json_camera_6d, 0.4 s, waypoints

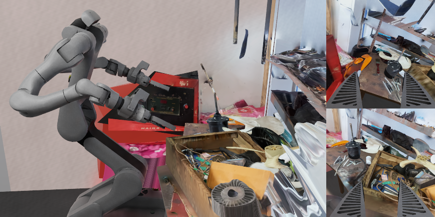R 20 82 1639, 82 42 38, 41 2 -91, 95. L 25 -112 2109, 93 38 0, 0 2 -100, 119. Camera 858, 0 -94 -34
{"right": {"position": [0.020, 0.082, 1.639], "rotation": [0.395, -0.906, 0.153, 0.408, 0.024, -0.912], "gripper": 0.095}, "left": {"position": [0.025, -0.112, 2.109], "rotation": [0.378, -0.926, -0.019, -0.004, 0.019, -1.000], "gripper": 0.119}}

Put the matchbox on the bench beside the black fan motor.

{"right": {"position": [0.053, 0.087, 1.646], "rotation": [0.313, -0.838, 0.448, 0.654, -0.151, -0.741], "gripper": 0.084}, "left": {"position": [0.025, -0.112, 2.109], "rotation": [0.378, -0.926, -0.019, -0.004, 0.019, -1.000], "gripper": 0.119}}
